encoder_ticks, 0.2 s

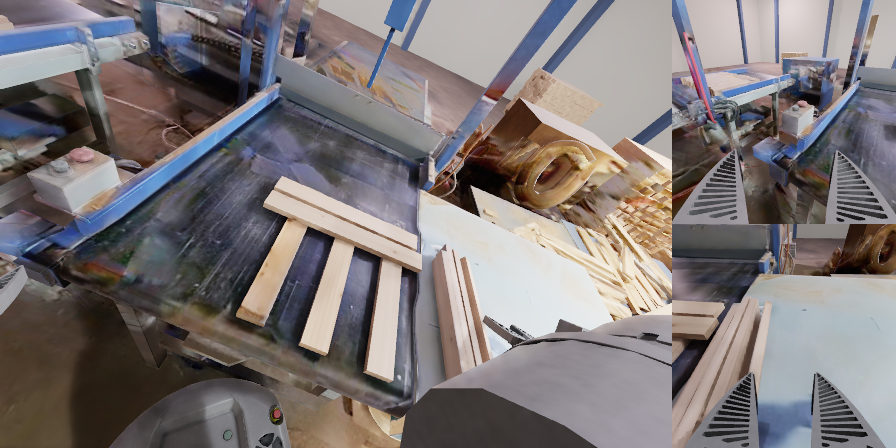R joints -106 0 75 -115 30 -36 39, 98 -727 83, 66 -39 -64, -51 -86 0, 74. L joints 128 -3 -8 -164 -5 17 -7, 350 253 194, 93 -2 -38, -2 -100 0, 119. Base. Head -29 51. Camera 68 -4 613, 54 -48 -69, -35 -87 33
843,2049,2906,738,2391,1641,2489,74,3509,2011,1953,186,1990,2244,1969,119,0,0,2048,1722,2625

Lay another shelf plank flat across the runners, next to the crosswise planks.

842,2034,2910,766,2389,1650,2498,75,3509,2011,1953,186,1990,2244,1969,119,0,0,2048,1722,2625
